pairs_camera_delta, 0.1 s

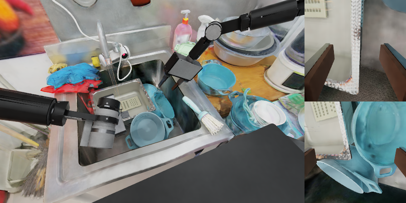R 72 -73 700, -50 59 64, 84 15 52, 74. L -158 88 646, -16 28 95, 37 91 -20, 42. Base. Head -22 53. Camera 772, 1 -61 -79

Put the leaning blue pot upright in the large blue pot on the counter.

R: position x=+0 y=+0 z=+0 rotation rx=+0.0 ry=-0.1 rz=-0.1 | L: position x=-5 y=+6 z=+17 rotation rx=+0.1 ry=-0.1 rz=-0.2 grip=-1 | base forward=+0 left=+0 turn_left=+0.0
